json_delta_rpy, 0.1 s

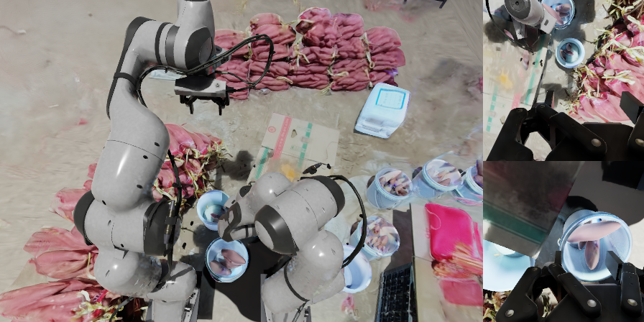R 274 -34 357, -8 6 -99, -98 -20 7, 66. L 473 99 918, -8 0 -100, 0 100 0, 89. Camera -106 -26 1547, 54 0 -84, 4 -100 2

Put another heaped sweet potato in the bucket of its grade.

{"right": {"position": {"x": 10.8, "y": -18.8, "z": 3.1}, "rotation": {"roll": -1.0, "pitch": -0.3, "yaw": -6.4}}}
